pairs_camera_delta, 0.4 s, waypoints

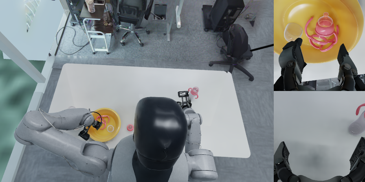R 320 66 1216, -8 -46 89, 100 -7 5, 121. L -299 237 1189, 7 34 94, -85 -47 23, 63. Camera 1288, 1 -44 -90

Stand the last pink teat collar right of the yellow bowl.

L: position x=-8 y=-1 z=+2 rotation rx=+0.1 ry=-0.4 rz=+0.7 grip=+1
